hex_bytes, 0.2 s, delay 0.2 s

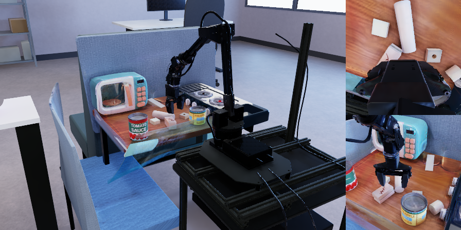R 7 441 1114, -1 100 1, 60 0 80, 49. Camera 503, 0 39 92, 100 0 0

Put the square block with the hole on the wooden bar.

8038708177FD8097FA000
